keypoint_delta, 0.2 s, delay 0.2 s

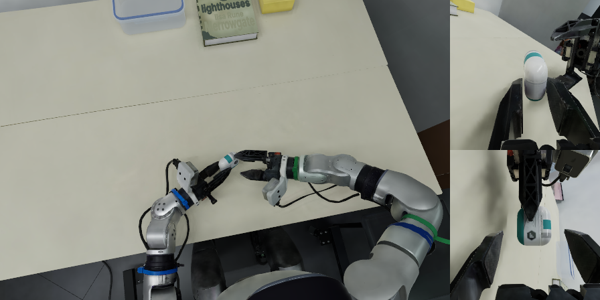R 44 674 148, -93 34 13, -26 -87 42, 66. L 2 686 145, 77 9 63, 61 -41 -68, 21. Camera 762, 1 96 27, 100 -1 0

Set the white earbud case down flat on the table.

R503501502500503497498495502 L497503498486511515511494485
